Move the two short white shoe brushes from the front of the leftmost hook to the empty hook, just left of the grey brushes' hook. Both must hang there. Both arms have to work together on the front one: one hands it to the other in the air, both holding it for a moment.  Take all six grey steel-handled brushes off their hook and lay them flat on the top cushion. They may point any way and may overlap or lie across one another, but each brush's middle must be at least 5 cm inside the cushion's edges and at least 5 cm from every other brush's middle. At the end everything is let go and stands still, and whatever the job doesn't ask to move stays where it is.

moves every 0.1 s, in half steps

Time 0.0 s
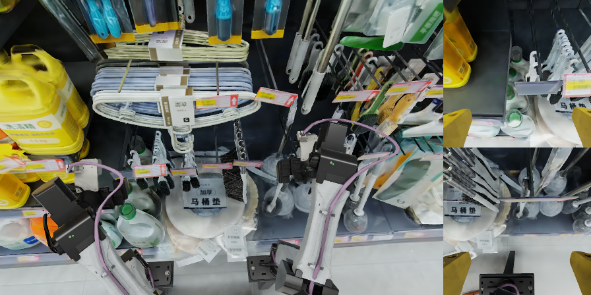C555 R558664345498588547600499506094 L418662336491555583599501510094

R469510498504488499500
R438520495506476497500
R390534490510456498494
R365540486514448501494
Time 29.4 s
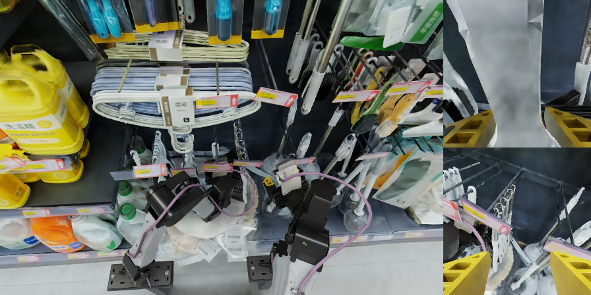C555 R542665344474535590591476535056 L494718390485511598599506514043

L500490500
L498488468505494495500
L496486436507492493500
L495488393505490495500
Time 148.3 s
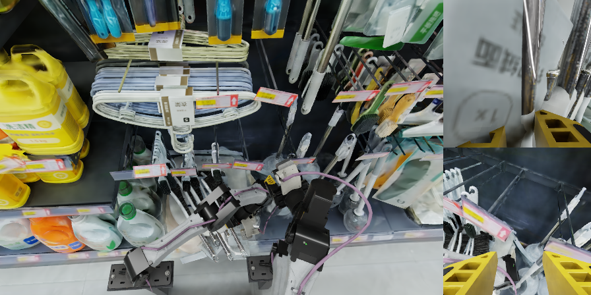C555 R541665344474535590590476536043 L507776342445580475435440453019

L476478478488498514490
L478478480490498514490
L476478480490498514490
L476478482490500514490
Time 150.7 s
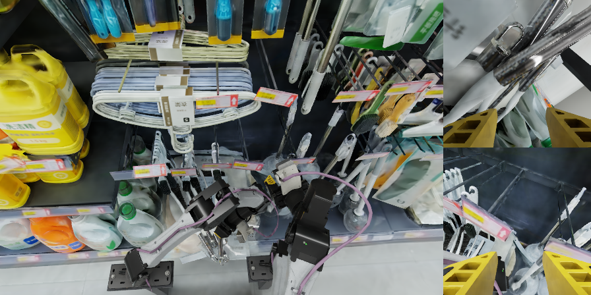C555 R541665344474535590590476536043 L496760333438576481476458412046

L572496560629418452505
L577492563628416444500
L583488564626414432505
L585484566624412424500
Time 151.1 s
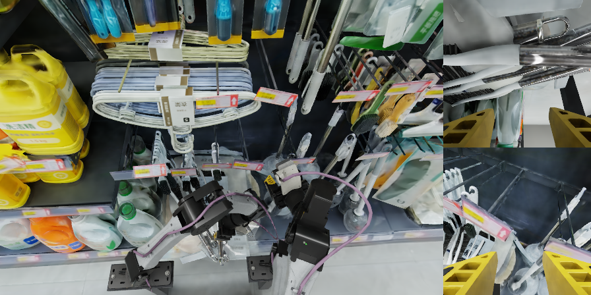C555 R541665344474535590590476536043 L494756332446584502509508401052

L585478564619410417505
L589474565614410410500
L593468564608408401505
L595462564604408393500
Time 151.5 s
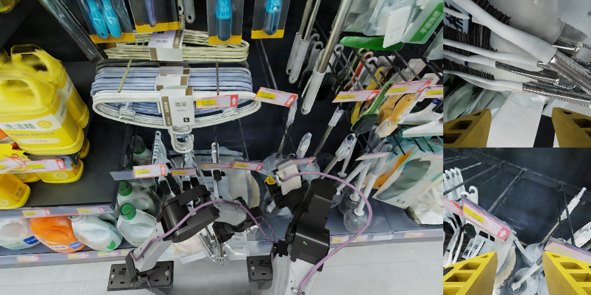C555 R541665344474535590590476536043 L492753332459588523550542424057

L592458560597410389505
L590452557591412386500
L595442562586406372505
L603432564586400360500
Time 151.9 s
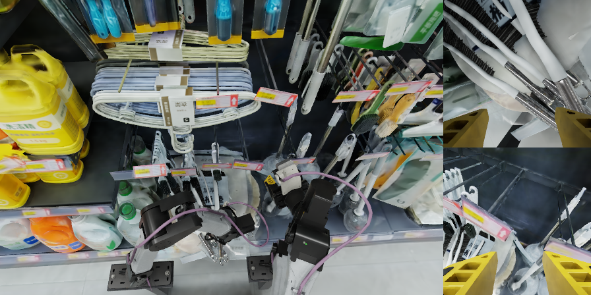C555 R541665344474535590590476536043 L491750333476588541586539468063

L587440553570426383500
L570448538553454411500
L565456535539476434500
L570458538531486448500
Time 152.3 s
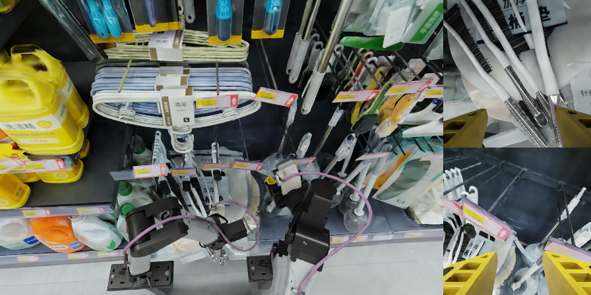C555 R541665344474535590590476536043 L490748332485585551598520494064

L579458542530492452500
L581458542529496456500
L579458540527496458500
L577460541527496458500
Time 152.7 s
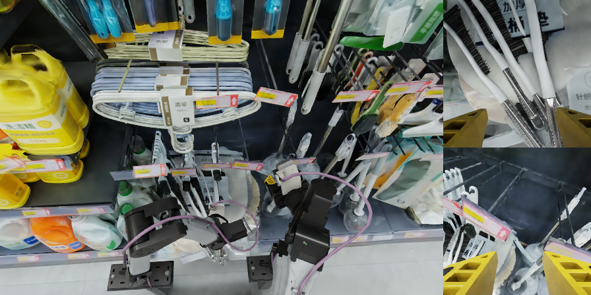C555 R541665344474535590590476536043 L491747333488584553598517496064

L574464537523498461500
L567470532520498466500
L558478526515500471500
L550484519512500475500
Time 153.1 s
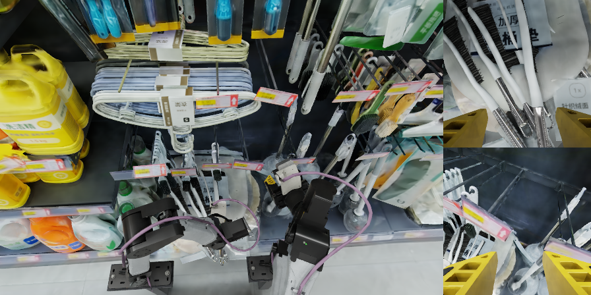C555 R541665344474535590590476536043 L494745336493581558599510498064

L544488516508500478500
L535490512505500483500
L526494507504500487500
L517496505502500491500
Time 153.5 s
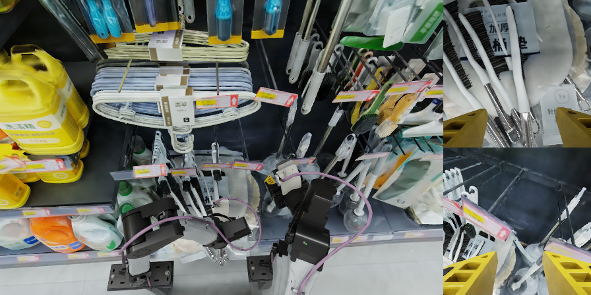C555 R541665344474535590590476536043 L499743338498579561600503498064

L509500502
hold
hold
L498502498
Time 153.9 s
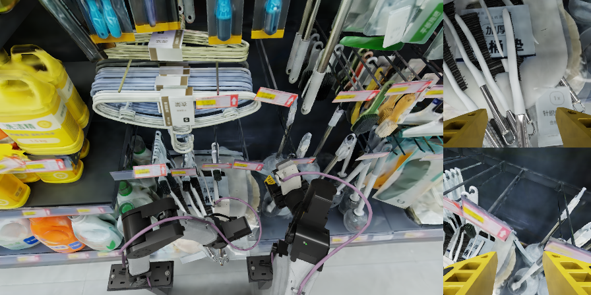C555 R541665344474535590590476536043 L500743338500579562600501498064

L495502497
L495502497
L495502497
L496502499
L496502499
L496502499
L496502499
L489530482474494513494
L482558467449488524494
L476584445419480535485
L460604426397474547489
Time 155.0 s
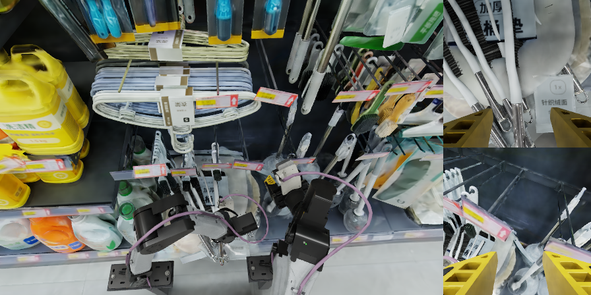C555 R541665344474535590590476536043 L502749335491590543600509502051

L474600456414474540486
L495588487440478529491
L495554495464486517495
L488528490479492510500
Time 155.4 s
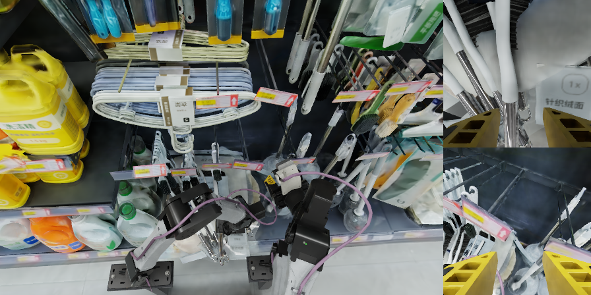C555 R541665344474535590590476536043 L504761335478596517598521507040

L476512482485496509500
L477512484488496510500
L479512488489496508500
L482512489491496508500
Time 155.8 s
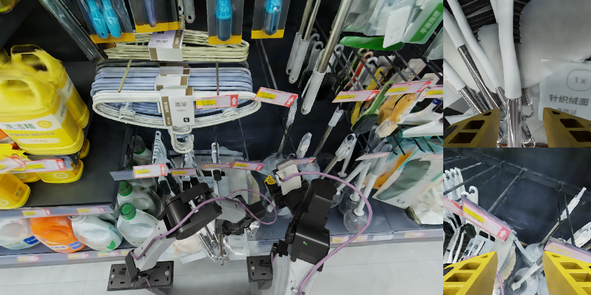C555 R541665344474535590590476536043 L503761334477596514597523507040

L484512493493498507500
L487510496495498505500
L492506499
L498500500
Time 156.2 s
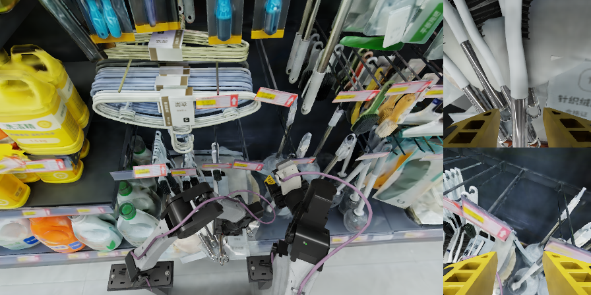C555 R541665344474535590590476536043 L501762333474596511596525507040

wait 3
L504512501499502496500
L505524505499502492500
L508536509500504488500
L508544511499504484500
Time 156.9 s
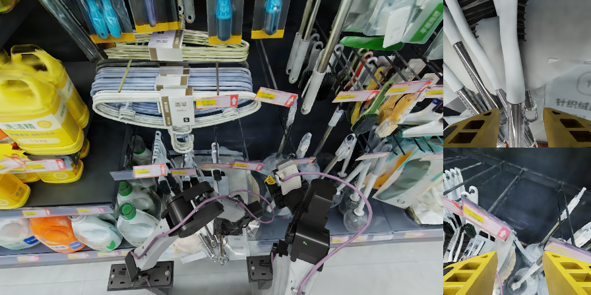C555 R541665344474535590590476536043 L502765334477597510597523508040

L493544505498502490500
L482542499495500495500
L486528499
L492518499
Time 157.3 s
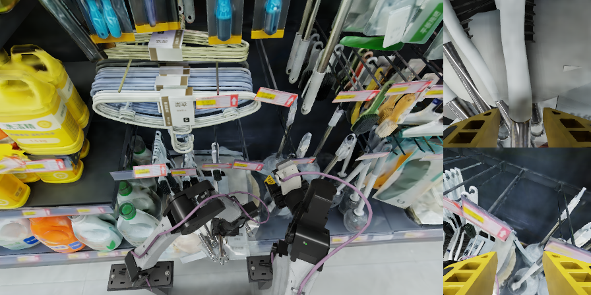C555 R541665344474535590590476536043 L499770334478597508597522508040

L500510500
L500508500
L498506500
L498506500
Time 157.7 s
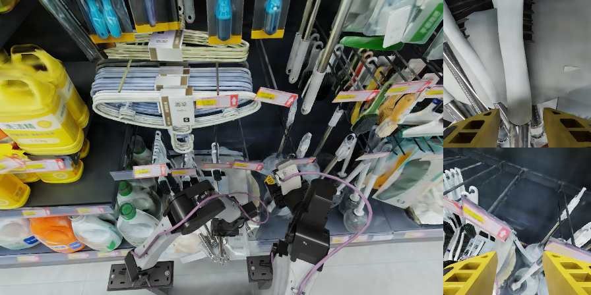C555 R541665344474535590590476536043 L499770334479597508598521507040

hold
hold
hold
hold
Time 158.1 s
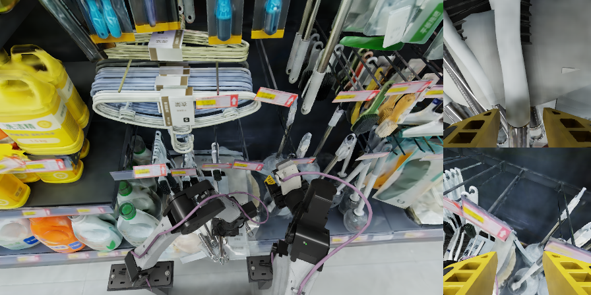C555 R541665344474535590590476536043 L500771334480598508598520507040

hold
L494502499
L492504501
L494504501500500500460
L498502502502500500460
L500500502502502500479
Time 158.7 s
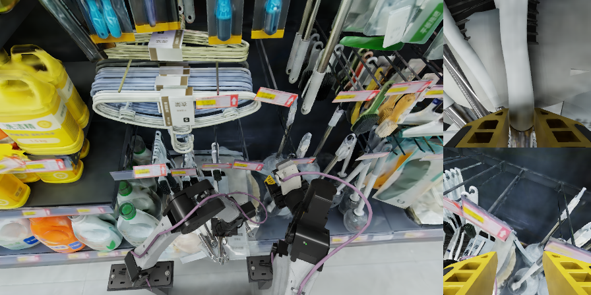C555 R541665344474535590590476536043 L498771334479598508598520507021

L500500502502502500479
L500498500500502500479
L498488502505500495490
L496476503508500490490
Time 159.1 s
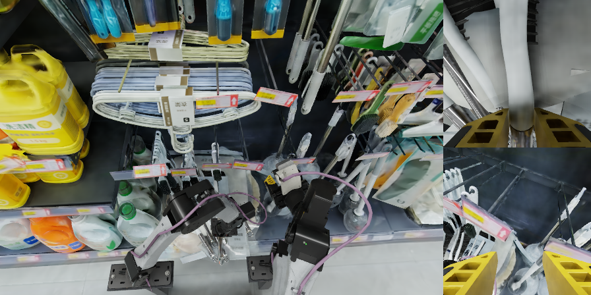C555 R541665344474535590590476536043 L498772334481598509598519507021

R500542502484506511500 L492464501510498488490
R503582504468510524500 L488452502510498490490
R503638506445518534500 L491448504512496490490
R505668505432524541500 L491446508512496488490
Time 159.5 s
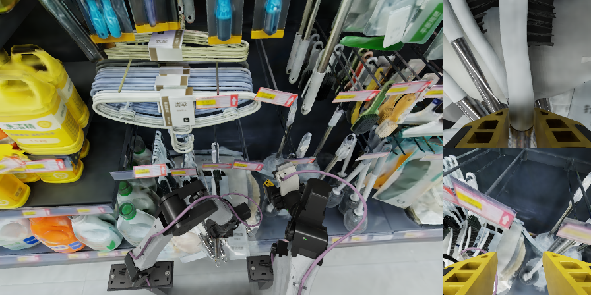C555 R541677345472546584593491535043 L495768332484598511599515507021

R504686501426528538500 L487446506515492483490
R508690501423534533500 L483446507518490478490
R506686497425534522500 L467448498520488476490
R506678499429534513500 L458448495521486472490
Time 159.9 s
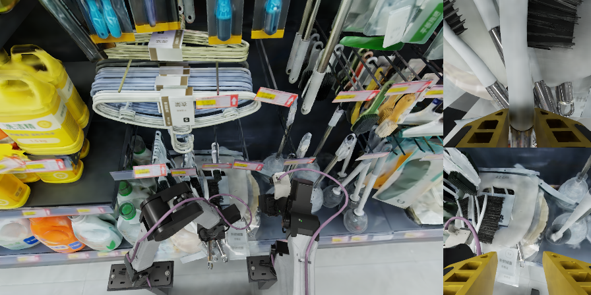C555 R540708344471573561595520522043 L487763328489598514599509510021

R504670509440528495500 L452450493521484472490
R502666520450522481500 L452452493521482470490
R484660525463504464500 L454456492518484474490
R473656527475492454500 L451460489516486479490
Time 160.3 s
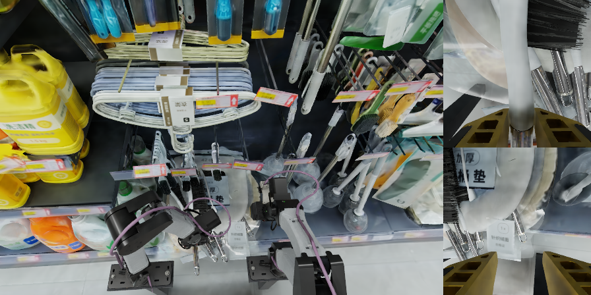C555 R536738341480593529598517514043 L473757323496598518599501517021

R458638550506484446500 L476470500513490483490
R453622574534482443500 L499478508510494488490
R464610527525472451500 L517484517508496490490
R477604474502466457500 L519486517508496490490
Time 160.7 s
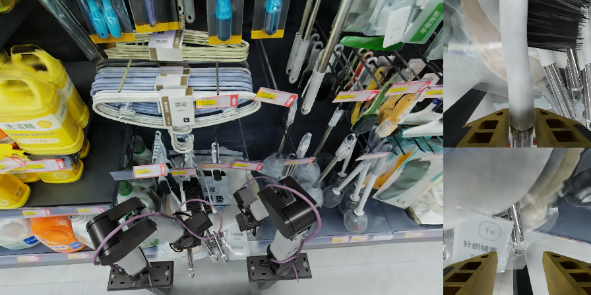C555 R528762339501598522593491536043 L469756321498598520598498519021

R496562468497480472500 L519486517508496490490
R507530482499492484500 L519486517506496491490
R508502509507504495500 L517488515507496493490
R510498508507504495500 L515490514507498493490
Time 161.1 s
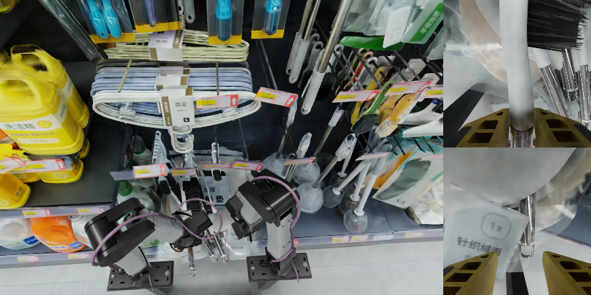C555 R526767336506598521589485543043 L470755322500598521598496520021

R513500502503504493500 L512492512505498495490
R516500497501504492500 L510494510
R513500495499502494500 L505496505
R511502492 L503498504
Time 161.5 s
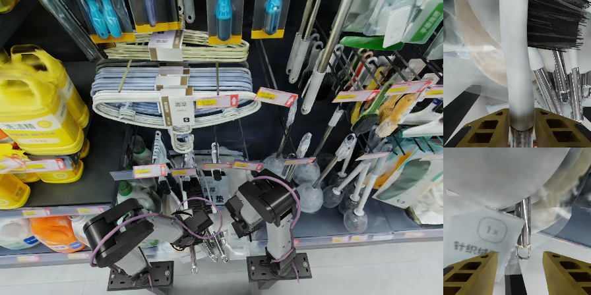C555 R527767337507597523589483542043 L471754323502597523598493521021

R509502492
R507502493
R505502493
R503502495
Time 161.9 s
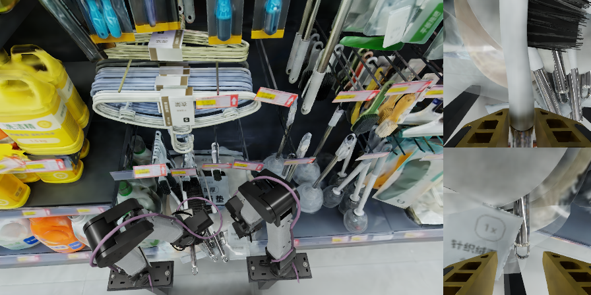C555 R528767337508597523589483542043 L472754323502597523598493521021

R503500495
hold
hold
hold
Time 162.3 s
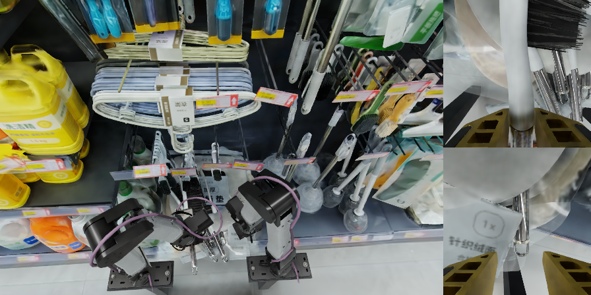C555 R528767336509597522589482542043 L472754323502597523598493521021

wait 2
R491514520505498503500
R485528537509496506500
R487542539507498505500
R485546541507496505500
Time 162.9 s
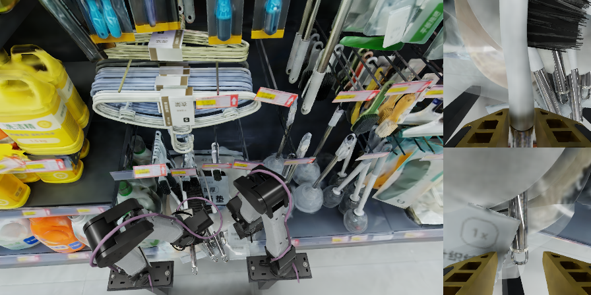C555 R529772338510597521589482541043 L472754323502597523598493521021

R482540544509496506500
R481534542509496506500
R490530524505496503500
R498530511500498502500
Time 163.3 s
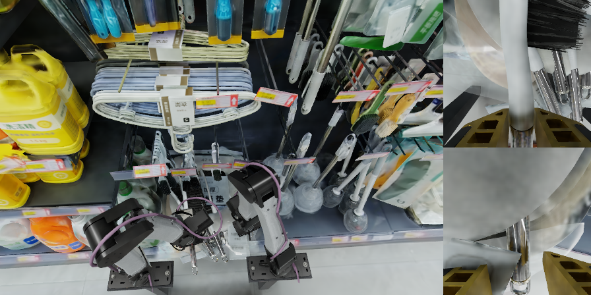C555 R529778342510597522590482540043 L472754323502597523598493521021

R500522502
R498514502
R491506508
R491504508
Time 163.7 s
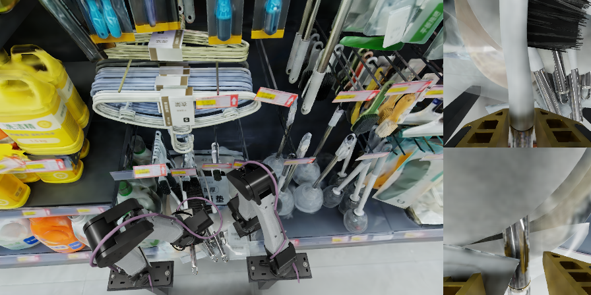C555 R529780341510597522590482540043 L472754323502597523598493521021

R493504505
R494504503
R494504501
R494504501
